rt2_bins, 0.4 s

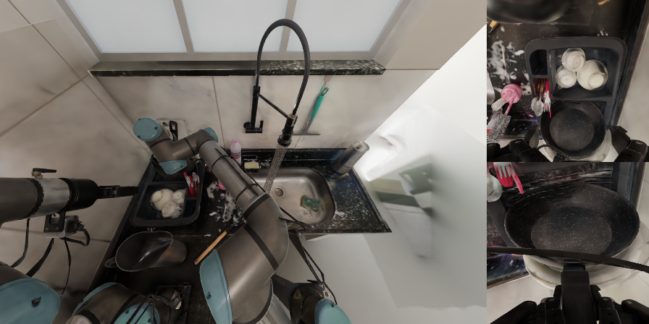R 681 328 314, 55 19 -81, 12 95 30, 37. L 369 371 424, 46 1 -89, -1 100 0, 88. Camera 176 -30 853, 58 0 -82, -1 -100 0

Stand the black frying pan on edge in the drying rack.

0 128 128 128 129 128 128 89 128 128 128 128 128 128 0
